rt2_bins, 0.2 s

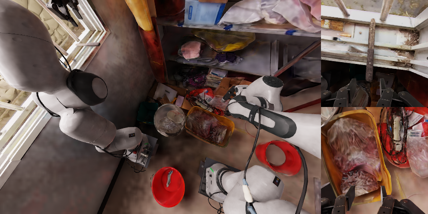R 419 -254 578, -4 7 -100, 90 -42 -7, 49. L 437 583 1112, 1 18 -98, 99 11 3, 46. Camera 76 -5 1346, 28 27 -92, 34 -93 -17

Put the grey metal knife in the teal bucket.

0 128 128 128 128 128 128 113 127 132 118 128 128 126 124
